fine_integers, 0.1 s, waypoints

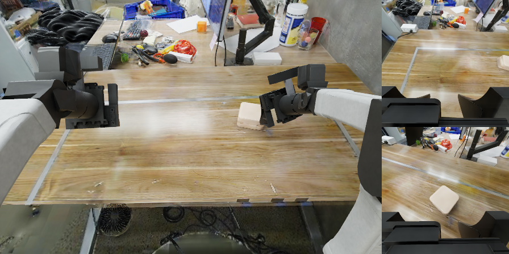R 460 -240 92, 69 30 -66, 41 -91 0, 73. L 337 255 212, 72 1 -69, 2 -100 1, 73. Camera -77 18 620, 70 2 -72, -1 -100 -3
45977,-23978,9157,-26549,-5650,-12100,7266,33720,25460,21180,-28879,-383,-12338,7300

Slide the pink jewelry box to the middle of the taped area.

47946,-23739,5741,-26273,-6030,-12538,7266,33719,25460,21177,-28880,-383,-12336,7300
